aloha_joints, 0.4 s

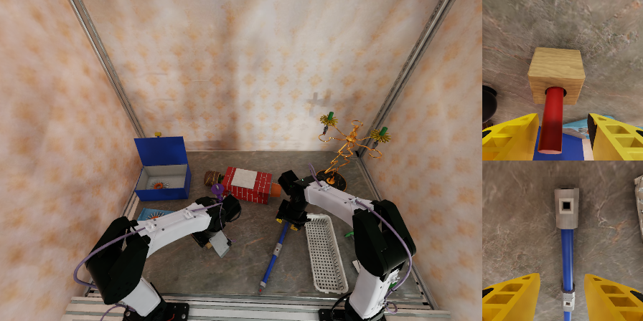R joints 26 106 75 -56 -7 54, 300 -132 66, -1 12 -99, -45 -89 -10, 40. L joints -37 93 61 -59 -22 88, 244 177 79, 23 30 -93, -78 63 1, 44. Camera -86 24 823, 69 3 -72, 4 -100 -1
[-0.647, 1.630, 1.056, -1.021, -0.381, 1.540, 0.47, 0.462, 1.854, 1.312, -0.979, -0.119, 0.935, 0.43]

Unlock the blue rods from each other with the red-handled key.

[-0.645, 1.659, 1.078, -1.006, -0.378, 1.546, 0.48, 0.462, 1.854, 1.312, -0.979, -0.119, 0.935, 0.44]
